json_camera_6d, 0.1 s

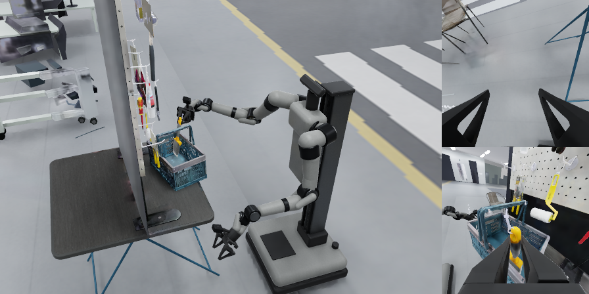R -222 -135 2110, -30 60 -74, -95 -28 16, 19. L -15 486 1800, -67 74 8, -28 -34 90, 90. Base. Camera 1311, 0 -83 -56
{"right": {"position": [-0.222, -0.135, 2.110], "rotation": [0.113, -0.746, -0.656, -0.947, -0.281, 0.156], "gripper": 0.019}, "left": {"position": [-0.015, 0.486, 1.800], "rotation": [-0.691, -0.576, -0.436, -0.281, -0.342, 0.897], "gripper": 0.090}, "base": [0.000, 0.000, 0.000]}

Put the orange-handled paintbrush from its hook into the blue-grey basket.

{"right": {"position": [-0.221, -0.110, 2.115], "rotation": [0.104, -0.750, -0.653, -0.955, -0.259, 0.146], "gripper": 0.000}, "left": {"position": [-0.015, 0.486, 1.800], "rotation": [-0.692, -0.577, -0.435, -0.280, -0.340, 0.898], "gripper": 0.089}, "base": [0.000, 0.000, 0.000]}
